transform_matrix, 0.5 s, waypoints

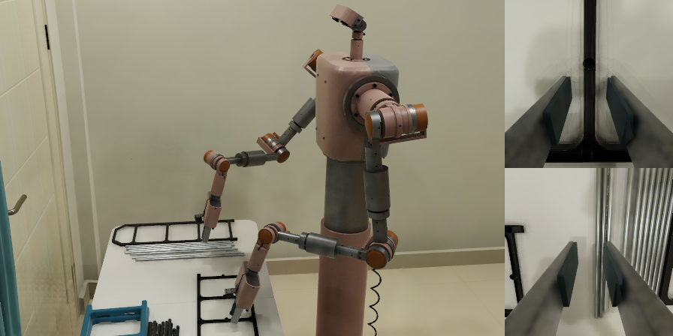R 496 -131 94, 25 0 -97, 1 -100 0, 22. L 418 272 21, 34 -1 -94, -1 -100 1, 31. Camera 523 1774 1061, -10 -93 -34, -99 11 0
right matrix: 0.968 0.005 0.251 0.496 0.004 -1.000 0.004 -0.131 0.251 -0.002 -0.968 0.094; gripper: 0.022
left matrix: 0.941 -0.008 0.338 0.418 -0.004 -1.000 -0.012 0.272 0.338 0.009 -0.941 0.021; gripper: 0.031

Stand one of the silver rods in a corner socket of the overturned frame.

right matrix: 0.968 0.010 0.249 0.495 0.009 -1.000 0.005 -0.129 0.249 -0.003 -0.968 0.094
left matrix: 0.942 -0.013 0.335 0.418 -0.010 -1.000 -0.012 0.272 0.335 0.008 -0.942 0.096; gripper: 0.030
